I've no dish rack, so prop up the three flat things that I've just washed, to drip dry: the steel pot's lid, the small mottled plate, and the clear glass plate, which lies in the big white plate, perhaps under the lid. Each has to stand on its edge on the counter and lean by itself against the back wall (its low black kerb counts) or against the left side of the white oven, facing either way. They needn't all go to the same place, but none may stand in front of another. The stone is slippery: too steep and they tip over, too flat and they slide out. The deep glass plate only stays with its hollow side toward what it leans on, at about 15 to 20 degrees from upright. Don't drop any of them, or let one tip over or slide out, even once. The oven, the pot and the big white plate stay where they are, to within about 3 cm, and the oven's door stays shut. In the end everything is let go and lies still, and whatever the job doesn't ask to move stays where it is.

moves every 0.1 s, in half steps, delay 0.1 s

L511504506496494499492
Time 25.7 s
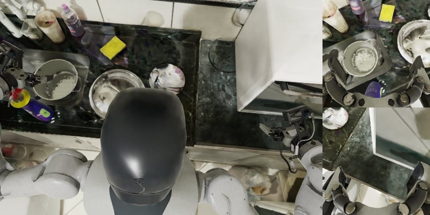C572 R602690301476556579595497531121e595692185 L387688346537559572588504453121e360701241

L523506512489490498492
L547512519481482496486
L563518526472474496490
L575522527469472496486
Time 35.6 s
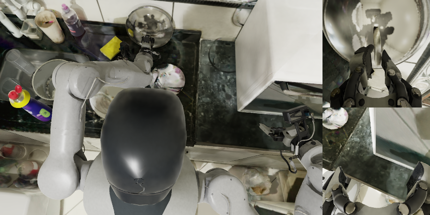C572 R602690301476556579595497531121e595692185 L485724411508528596502404528013e438649315

L499520494
L500500500500500500490
hold
hold
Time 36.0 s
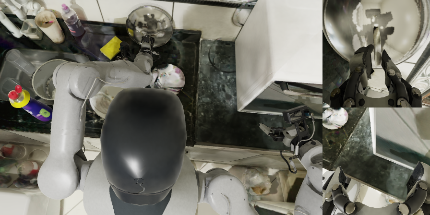C572 R602690301476556579595497531121e595692185 L485724411508528596501404528013e438650315

hold
L501504504
L500504508
L500502510
L501502506
L501502506
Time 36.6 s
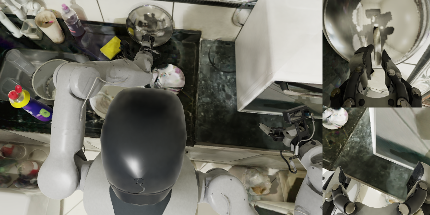C572 R602690301476556579595497531121e595692185 L485724413508528596502404528013e438650316

L502502508
L500502510
L500500500
L500500500
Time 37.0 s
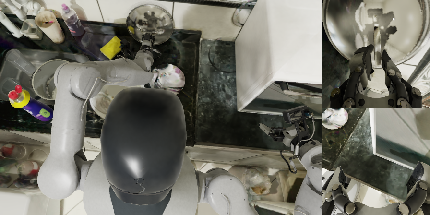C572 R602690301476556579595497531121e595692185 L486724414508528596502404528014e438651316

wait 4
L500500500500500500528
L500500500500500500528
L500502500500500500521
L500502500500500500505
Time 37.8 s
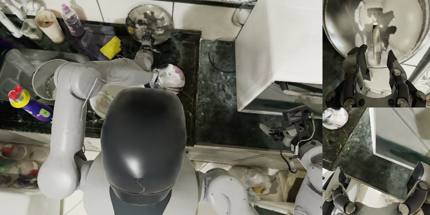C572 R602690301476556579595497531121e595692185 L485724414508528596502404528039e438651316

hold
hold
hold
L498494482
L497486468
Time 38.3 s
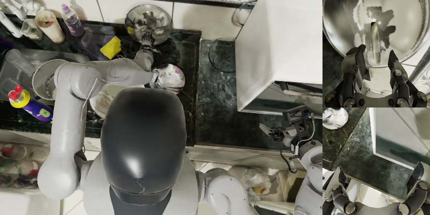C572 R602690301476556579595497531121e595692185 L486724413508528596502404528040e438650316

L497470456
L496458452
L495442440500500500527
L494432432500500500527e466436466
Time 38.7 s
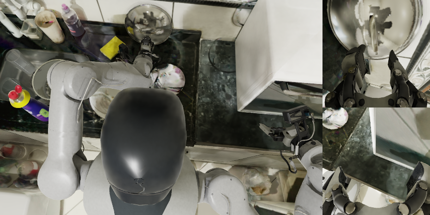C572 R602690301476556579595497531121e595692185 L485719404508528596502404528045e436643312

L499440445502502500540e468452472
L500456461502502498536
L500478480500500500524
L501488494500500500508
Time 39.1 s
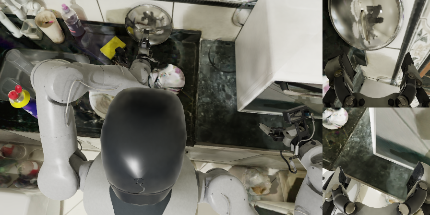C572 R602690301476556579595497531121e595692185 L484709394509528596502404528099e432634307

hold
hold
hold
R482500502496500503487 L487496495501504506500
R462500502493500506487 L473494487501508512500
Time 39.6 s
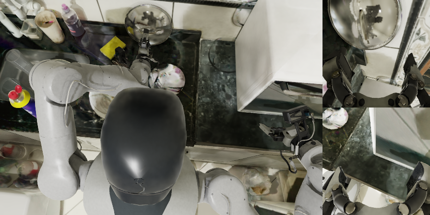C572 R601690301475557579595498531117e595691186 L483708393509528595504404528100e430631305

R427500505486498509479 L444488477503516524506
R402502509479498515486 L426482469505522534506
R384506514475496518479e529448522 L406480463504524538507
R379510517474496520486e540446534 L403476459504526540500e442448437
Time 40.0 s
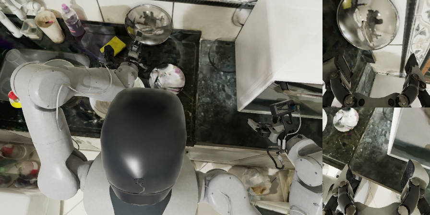C572 R583690303468563571594514530091e599686189 L471706386519529594529407523106e424623298

R385520526470498523479 L397476458504524540505e444452430
R388526532471498527485 L399478458504524540500
R402538541474502530479 L397476458506524540505
R414550547474506532486 L397474458506524540500
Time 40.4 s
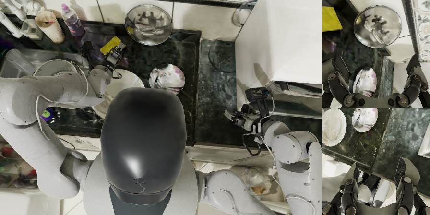C572 R562695310457568559590538521065e609678201 L452702377529533590559420511112e416614283

R426564548473510534479 L397476458506522540505
R434572547475514536485 L397474458506522540500e489476429
R442578547477518538479 L397476456505522542505e486480433
R448582546477520536486 L395474459506522540500
